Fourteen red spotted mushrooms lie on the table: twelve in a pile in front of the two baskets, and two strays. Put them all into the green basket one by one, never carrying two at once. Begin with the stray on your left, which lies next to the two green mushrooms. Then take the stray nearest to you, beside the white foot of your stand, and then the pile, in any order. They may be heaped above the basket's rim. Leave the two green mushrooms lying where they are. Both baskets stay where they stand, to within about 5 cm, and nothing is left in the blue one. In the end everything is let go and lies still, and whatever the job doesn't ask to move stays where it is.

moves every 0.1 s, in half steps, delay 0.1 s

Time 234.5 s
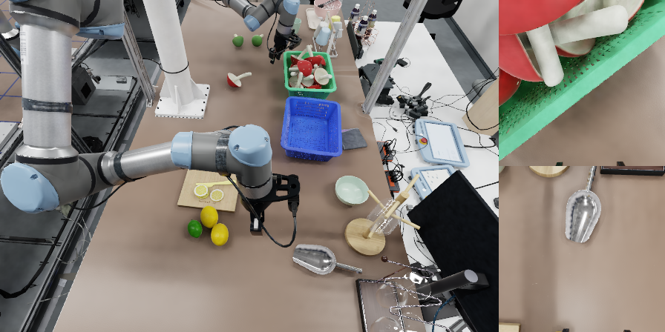C555 R515675323509599494493494400052 L542723583485599507438496421052

L382534475506440483500
L384528475504442483500
L389522477502442484500
L391516478500444484500
L397512480498444486500
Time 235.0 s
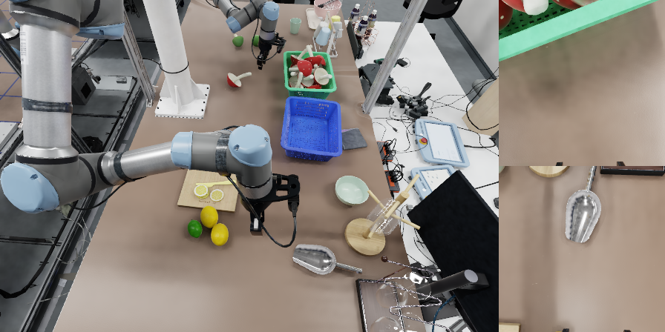C555 R515675323509599494493494400052 L524729580492599507465504407052

L401506481496446486500
L407502482495448489500
L416500484493452491500
L424496485493456491500
L432496486493460493500
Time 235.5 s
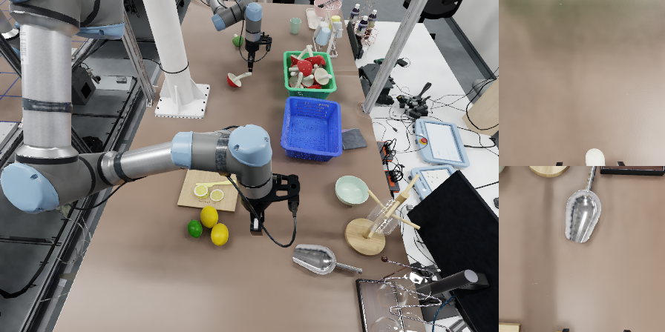C555 R515675323509599494493494400052 L509730577497600504492504400052

L440494489493466495500
L450494490495472494500
L461494492496478496500
L473496493498484496500
L483496496498490498500
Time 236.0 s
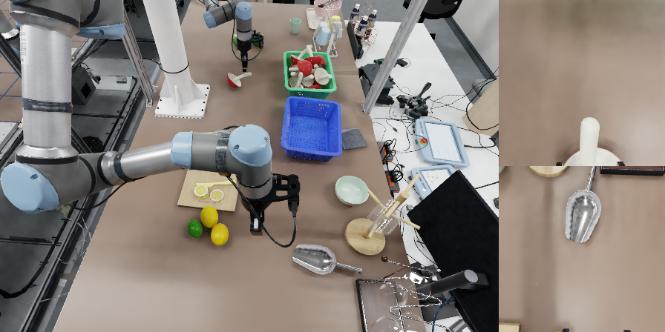C555 R515675323509599494493494400052 L501729575499600501509501400052

L492498497498494498500
L496498498
hold
hold
hold
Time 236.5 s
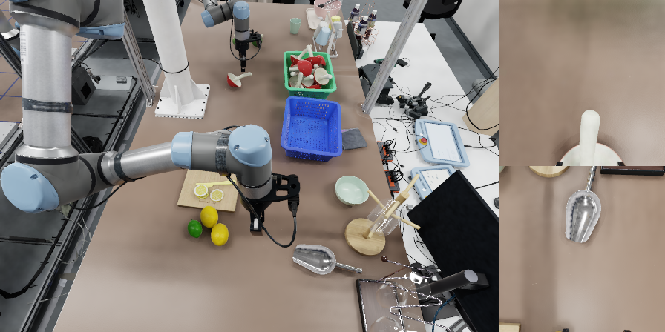C555 R515675323509599494493494400052 L499729575500600500513500401052

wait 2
L500512500
L500524500
L500534500
L500544502
L500548502
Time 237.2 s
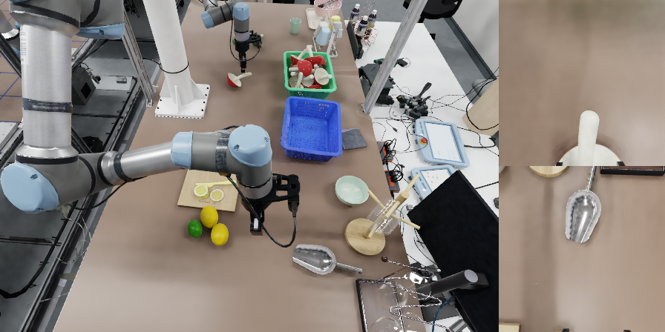C555 R515675323509599494493494400052 L499731575500600500513500401052

L500550502
L500550502
L500552502
L500552502
L500548502
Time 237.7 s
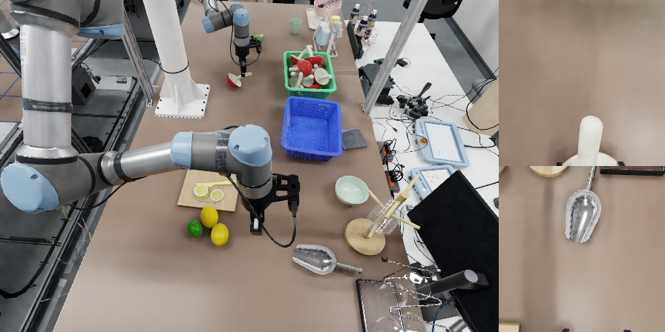C555 R515675323509599494493494400052 L499738575500600500513500401052

L500544502
L500532502502500502460
L500522502502500502460
L500514502502500500460
L500510500
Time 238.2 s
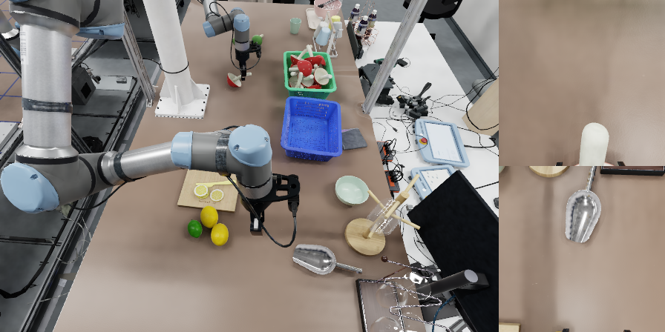C555 R515675323509599494493494400052 L499743575500600500513500401047

L500506498500500500460
L500506498500500500473
L500496498500500500480
L500488500500500500480
L500476500500500500480
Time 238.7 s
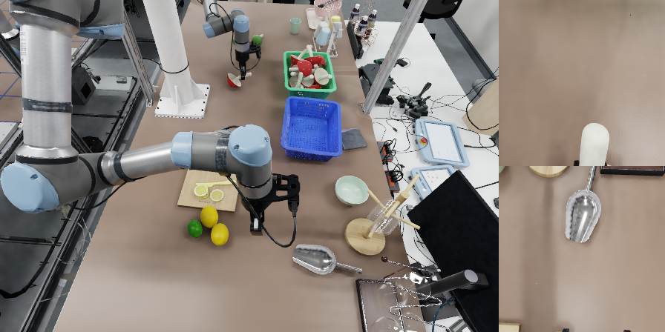C555 R515675323509599494493494400052 L499744575500600500513500401020

L500464500
L500458500
L502454500
L502450500
L502450500
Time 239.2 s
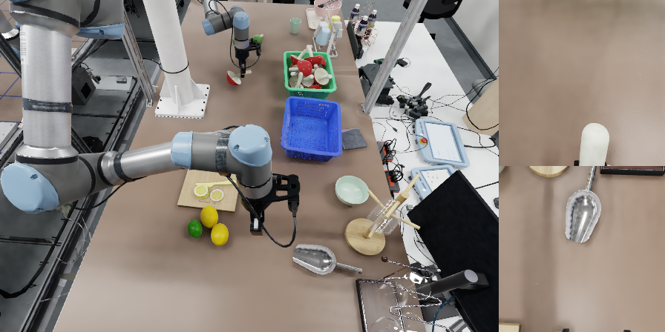C555 R515675323509599494493494400052 L499740575500600500513500401020

L502450500
L502450500
L502450500
L502462500
L504472500
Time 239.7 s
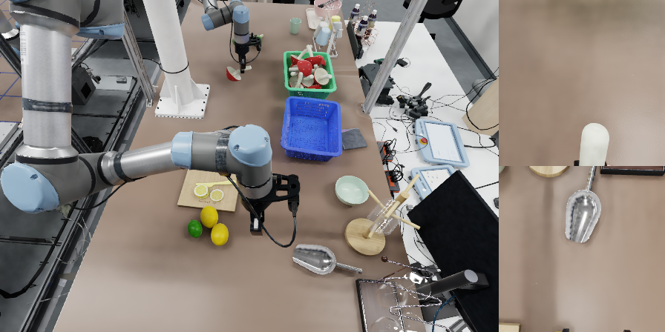C555 R515675323509599494493494400052 L499733575500600500513500401020

L504484500
L504490502
L502494500
L502496500
hold
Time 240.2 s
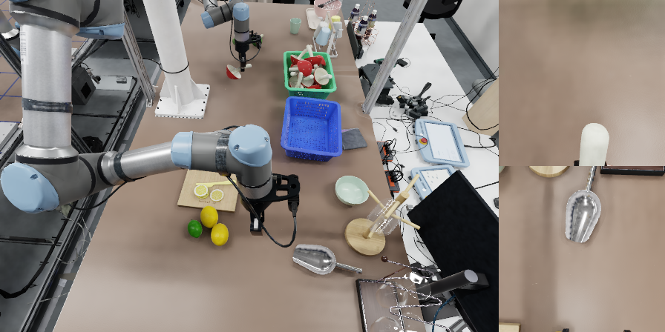C555 R515675323509599494493494400052 L499730575500600500513500401020

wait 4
L518500496
L568496482502500500490
L645486461504502500490
L731460443506502501490
L706462452
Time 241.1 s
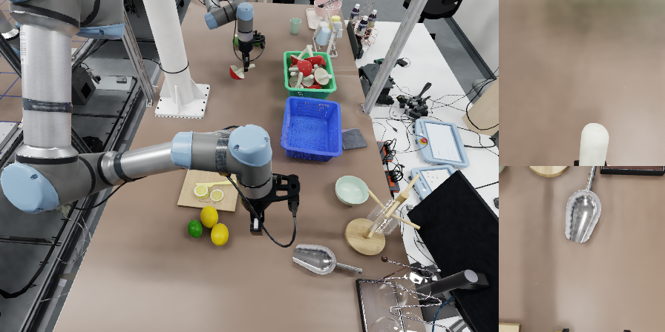C555 R515675323509599494493494400052 L506729573500600501512501401020

L763424445
L701434461
L751390459
L692410472
L736364473
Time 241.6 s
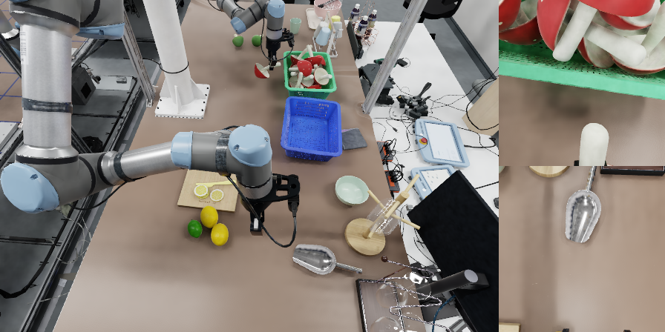C555 R515675323509599494493494400052 L541720565500600503512503401020

L679390481
L708354484496498500490
L702338489
L658368494
L629386497496498498490
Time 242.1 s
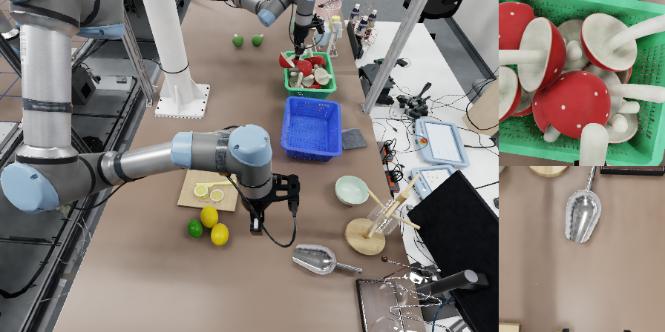C555 R515675323509599494493494400052 L572700562500600502512502401020

L580426499
L548456500
L526476501
L512488501
L504496502
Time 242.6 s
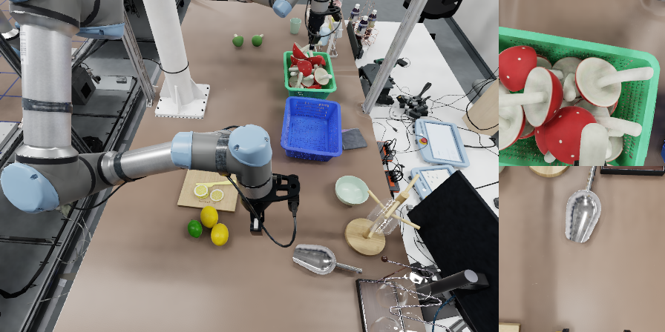C555 R515675323509599494493494400052 L584689562500600500513500401020

hold
L496504500
L496506500
L496506500
L496504500
L496504500
L496504498
L498502498
L498502500
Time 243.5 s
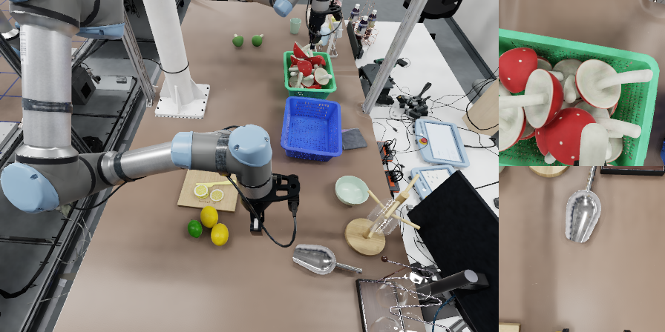C555 R515675323509599494493494400052 L585688562500600500513500401020

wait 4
L514502498500492498490
L524506499502486496490
L536510498503478492490
L536510498503478492490
L540510497503476490490
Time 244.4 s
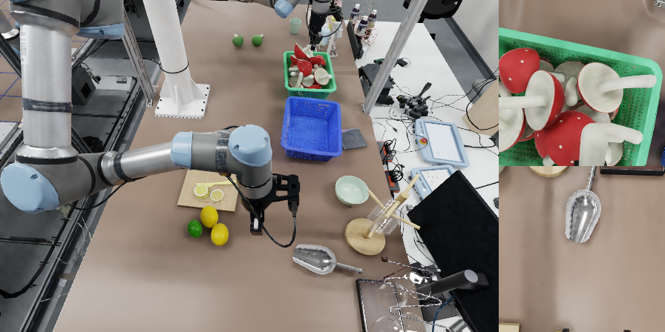C555 R515675323509599494493494400052 L587690562502600501518501402020

L540512497503474490490
L542514495503472490490
L538514496503476492490
L538514496503474492490
L540516495505474489490
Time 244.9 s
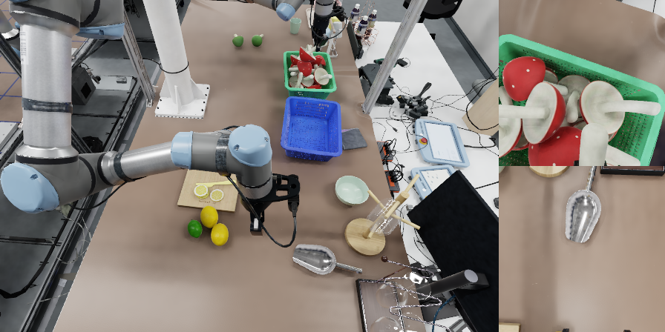C555 R515675323509599494493494400052 L593692562506600503531501405020

L542518495505472489490
L536516496503476490490
L538518496503476490490
L538520496503474490490
L540522495503472490490
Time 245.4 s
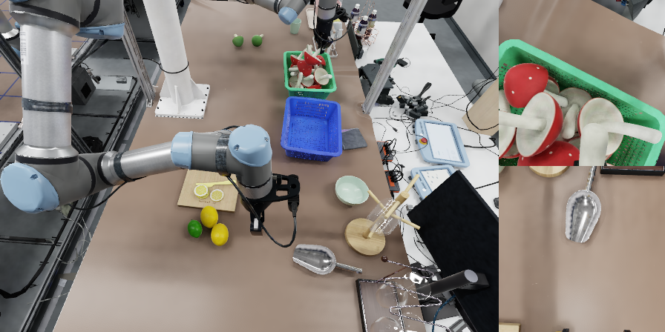C555 R515675323509599494493494400052 L598695562511599506543501410020

L534518496503476492490
L532522496503482494490
L530526497502490496490
L532530496502494498490
L526528495
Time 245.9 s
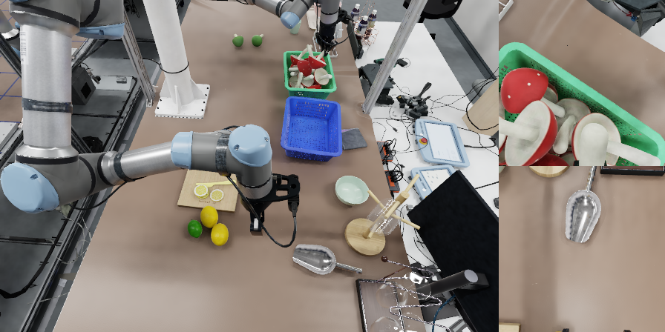C555 R515675323509599494493494400052 L603698562514599509553500415020

L522532495
L518534496
L516540496
L512534497
L508534497
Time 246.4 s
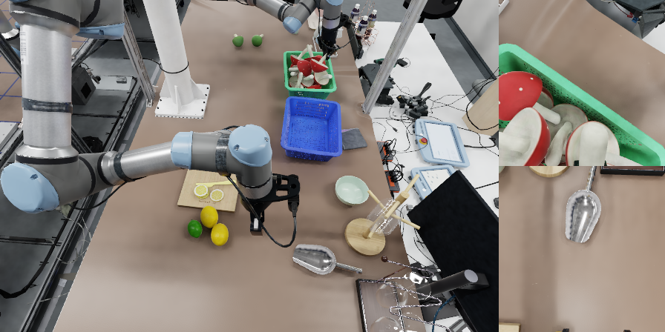C555 R515675323509599494493494400052 L607703562514598510554501416020

L506530495
L504528496
L502524496
L502516496500500500532
L500510496500500500532
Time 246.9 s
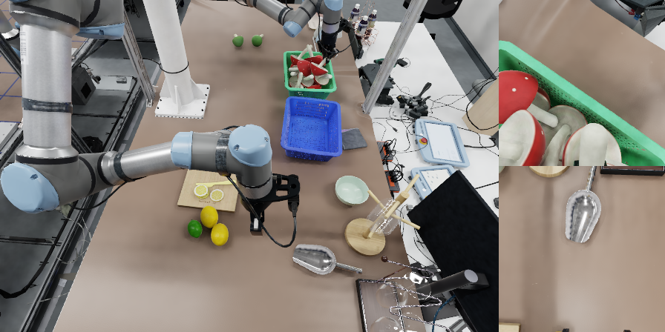C555 R515675323509599494493494400052 L607708562514598510554501416020

L500504496500500500532
L500500496500500500532
L500490496500500500528
L500480496500500500513
L498468496
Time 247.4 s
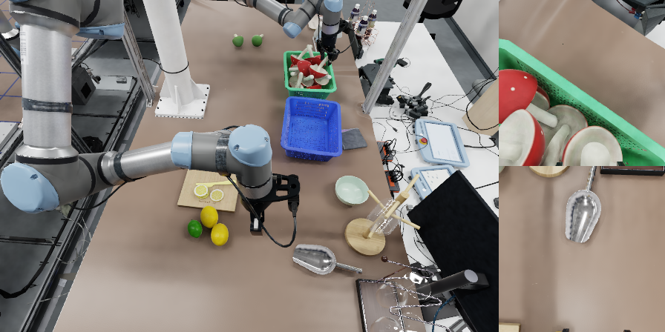C555 R515675323509599494493494400052 L607709561514598510554501416051

L498458496
L500450498
L502456498
L502454498
L502454498
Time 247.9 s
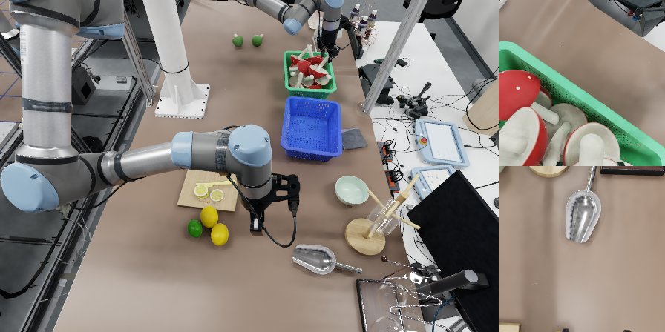C555 R515675323509599494493494400052 L607704561514599510554501416051

L500450498
L500456498
L502454500
L502452500
L502450500
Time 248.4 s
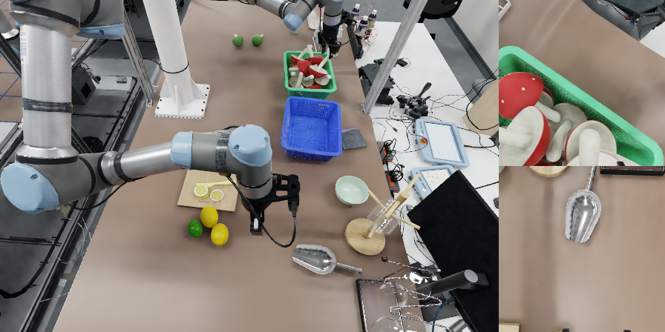C555 R515675323509599494493494400052 L607698561514599510554501416051

L502456500
L502456500
L502454500
L502450500
L502456500
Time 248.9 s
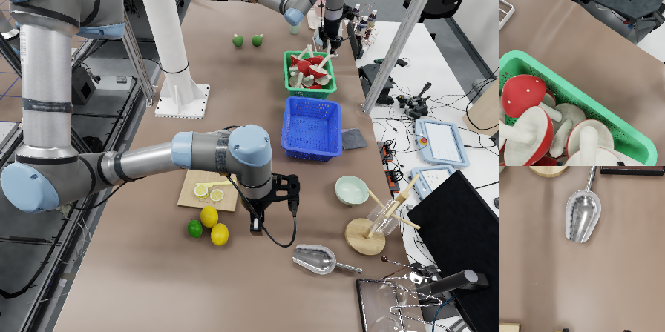C555 R515675323509599494493494400052 L606692561514599510554501416051

L502466500
L502478500
L502486500
L502490500
L502492500
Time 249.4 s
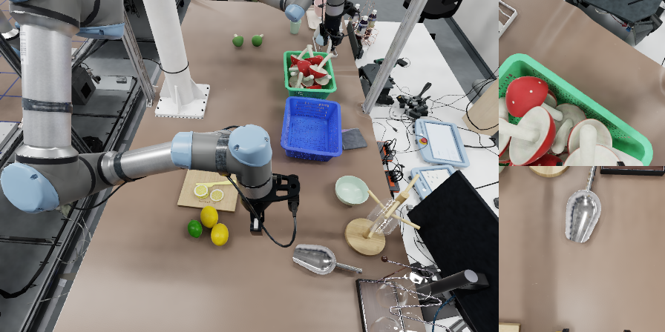C555 R515675323509599494493494400052 L606688561514599510554501416051

L502494500
hold
hold
hold
hold
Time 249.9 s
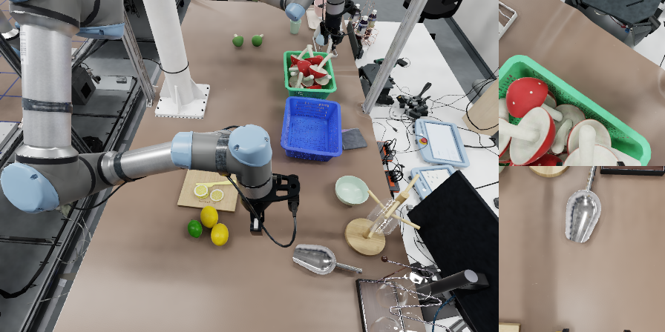C555 R515675323509599494493494400052 L607687561514598510554501416051

hold
L497508508
L488522532498502502500
L472544570498504504500
L449568615497506506500
L424586660495506509500
L396594699495508511500
L410574665495506509500
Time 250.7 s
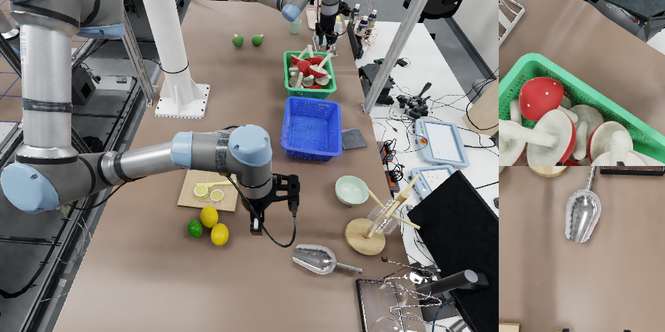C555 R515675323509599494493494400052 L602694572512599508552501414051

L388570684495506511500
L364562699495508511500
L388546660495506509500
L361540677495506509500
L342526683495508511500
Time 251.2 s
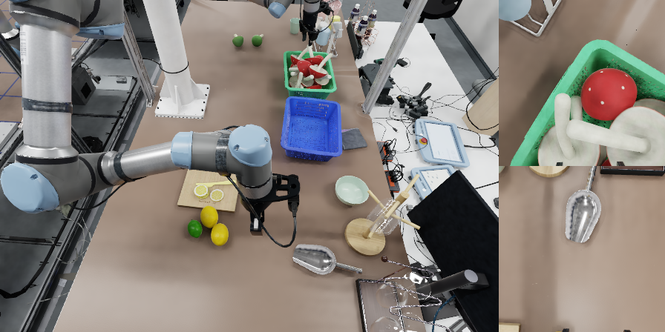C555 R515675323509599494493494400052 L585704600507600505549501413051

L319516692493508511500
L352508650495506509500
L349496640495506509500
L357488623495506509500
L366482608495506507500
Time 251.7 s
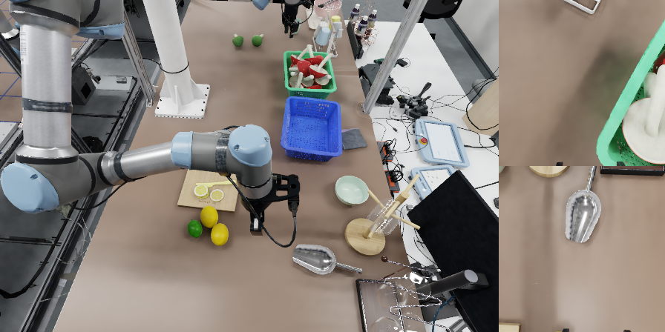C555 R515675323509599494493494400052 L560707626502600502545500411051

L391482585497504506500
L424486557
L454492534
L476496519
L487498510
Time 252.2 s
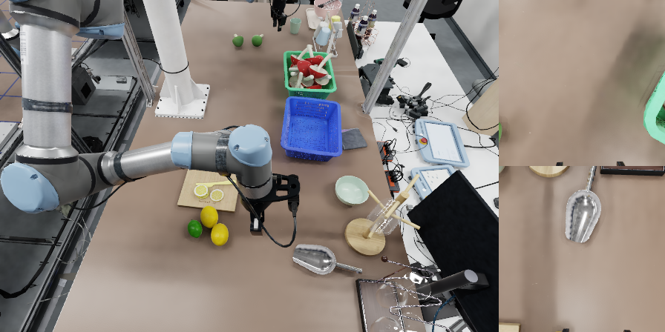C555 R515675323509599494493494400052 L548704636500600500544500410051

L493500507
L496500504
L498500504
L498500502
hold
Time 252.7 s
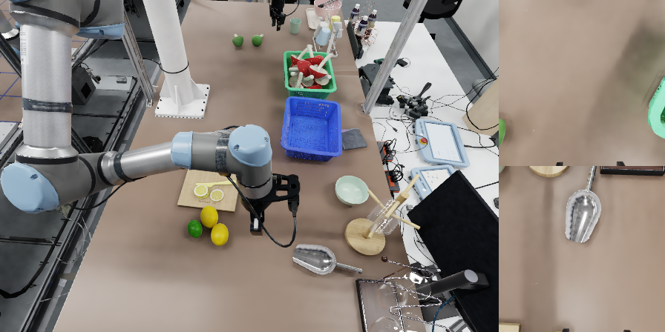C555 R515675323509599494493494400052 L546704637500600500544500410051

hold
hold
hold
hold
hold
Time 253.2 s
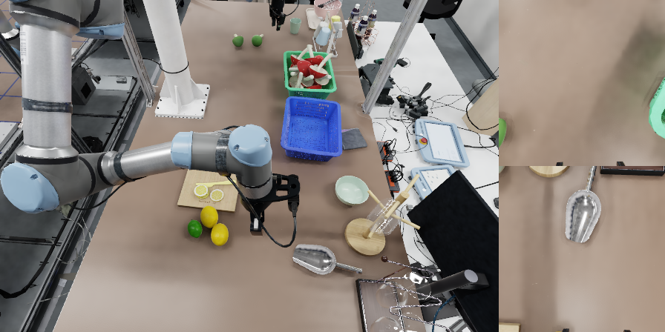C555 R515675323509599494493494400052 L546704637500600500544500410051

hold
hold
hold
hold
hold
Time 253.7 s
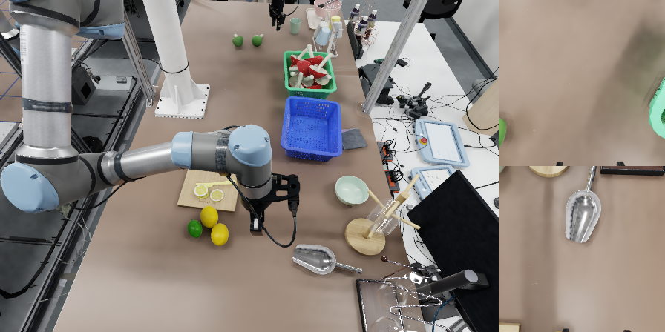C555 R515675323509599494493494400052 L546704637500600500544500410051

hold
hold
hold
hold
hold
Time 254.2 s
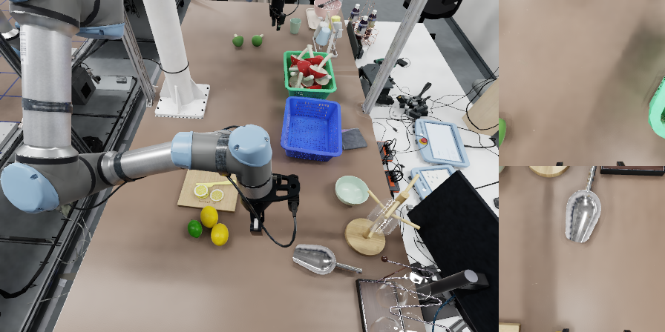C555 R515675323509599494493494400052 L546704637500600500544500410051

done
